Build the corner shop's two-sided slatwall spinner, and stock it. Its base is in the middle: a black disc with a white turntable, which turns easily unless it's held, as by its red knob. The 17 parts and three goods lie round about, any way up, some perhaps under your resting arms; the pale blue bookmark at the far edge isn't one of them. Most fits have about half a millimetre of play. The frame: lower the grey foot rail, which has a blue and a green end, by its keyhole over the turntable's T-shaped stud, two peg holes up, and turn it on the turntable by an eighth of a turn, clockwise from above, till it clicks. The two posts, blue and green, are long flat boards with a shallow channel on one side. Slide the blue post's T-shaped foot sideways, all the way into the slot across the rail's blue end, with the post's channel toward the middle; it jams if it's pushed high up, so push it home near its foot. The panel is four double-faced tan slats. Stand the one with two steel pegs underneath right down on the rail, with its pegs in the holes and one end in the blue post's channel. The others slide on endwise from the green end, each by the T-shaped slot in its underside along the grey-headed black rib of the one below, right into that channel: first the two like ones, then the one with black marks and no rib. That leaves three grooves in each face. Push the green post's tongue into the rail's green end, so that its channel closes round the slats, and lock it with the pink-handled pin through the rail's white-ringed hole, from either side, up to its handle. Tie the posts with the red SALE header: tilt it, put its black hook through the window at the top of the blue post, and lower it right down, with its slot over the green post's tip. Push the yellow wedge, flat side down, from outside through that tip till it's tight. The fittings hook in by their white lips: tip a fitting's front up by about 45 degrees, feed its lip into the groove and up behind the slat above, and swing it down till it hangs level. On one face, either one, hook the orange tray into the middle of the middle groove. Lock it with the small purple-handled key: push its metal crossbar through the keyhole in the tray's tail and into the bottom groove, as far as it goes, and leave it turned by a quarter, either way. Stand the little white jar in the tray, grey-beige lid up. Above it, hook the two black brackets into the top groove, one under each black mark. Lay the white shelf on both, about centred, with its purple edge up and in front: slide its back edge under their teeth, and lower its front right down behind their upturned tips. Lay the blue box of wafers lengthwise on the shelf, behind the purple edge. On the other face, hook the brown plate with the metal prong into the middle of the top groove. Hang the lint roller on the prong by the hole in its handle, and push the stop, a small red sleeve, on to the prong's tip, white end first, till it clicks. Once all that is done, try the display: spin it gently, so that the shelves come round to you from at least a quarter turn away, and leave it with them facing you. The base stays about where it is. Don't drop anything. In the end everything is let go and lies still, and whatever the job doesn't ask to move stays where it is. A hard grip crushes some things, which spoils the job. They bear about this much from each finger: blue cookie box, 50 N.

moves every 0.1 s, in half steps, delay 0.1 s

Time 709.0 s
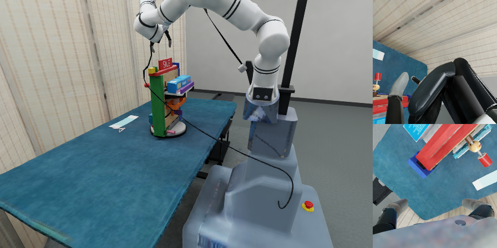C524 R464510532510595529413523455087e558453511 L448465492461540583518415550088e507466397

R496498500
R496496498
hold
hold
